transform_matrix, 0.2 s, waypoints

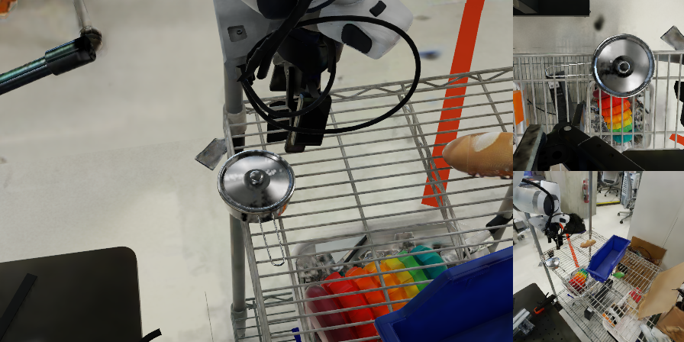R 508 395 150, -16 -1 -99, -6 100 0, 89. Camera 414 -186 829, 6 60 -80, 99 -10 0
matrix: -0.985 -0.056 -0.164 0.508 -0.055 0.998 -0.008 0.395 0.164 0.001 -0.986 0.150; gripper: 0.089

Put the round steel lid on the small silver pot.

matrix: -0.982 -0.056 -0.179 0.505 -0.056 0.998 -0.003 0.393 0.179 0.007 -0.984 0.155
